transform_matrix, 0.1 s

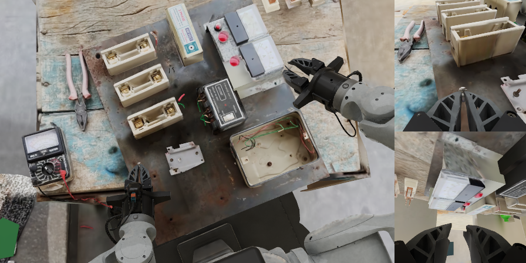R 389 -325 189, 74 35 -57, -40 92 4, 20. L 309 88 58, 78 -24 -57, -29 -96 1, 2. Camera 148 -3 1218, 17 -7 -98, -36 -93 0
right matrix: -0.535 -0.400 0.744 0.389 -0.199 0.916 0.349 -0.325 -0.821 0.039 -0.569 0.189; gripper: 0.020
left matrix: 0.552 -0.289 0.783 0.309 -0.162 -0.957 -0.239 0.088 0.818 0.006 -0.575 0.058; gripper: 0.002

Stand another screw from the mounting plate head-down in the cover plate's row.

right matrix: -0.535 -0.402 0.743 0.389 -0.200 0.915 0.350 -0.325 -0.821 0.039 -0.570 0.189
left matrix: 0.544 -0.289 0.787 0.311 -0.159 -0.957 -0.242 0.088 0.824 0.006 -0.567 0.076; gripper: 0.000
